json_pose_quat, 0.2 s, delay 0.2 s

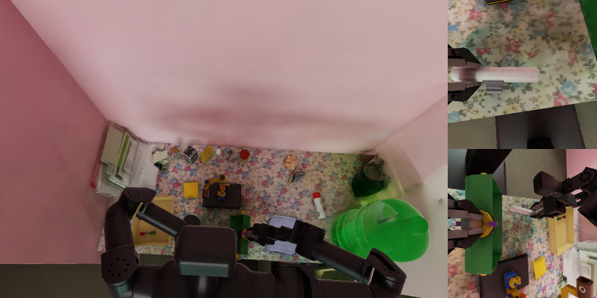R 192 -157 169, 3 67 -74, 100 -5 0, 16. L 158 96 39, 23 -5 -97, -96 17 -23, 22. Camera 65 -43 1399, 40 2 -92, 6 -100 1
{"right": {"position": [0.192, -0.157, 0.169], "rotation": [0.248, -0.678, -0.642, -0.260], "gripper": 0.016}, "left": {"position": [0.158, 0.096, 0.039], "rotation": [0.072, -0.639, 0.760, -0.092], "gripper": 0.022}}

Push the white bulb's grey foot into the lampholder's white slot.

{"right": {"position": [0.192, -0.158, 0.169], "rotation": [0.247, -0.677, -0.642, -0.261], "gripper": 0.000}, "left": {"position": [0.161, 0.073, 0.063], "rotation": [-0.010, -0.729, 0.679, -0.082], "gripper": 0.000}}
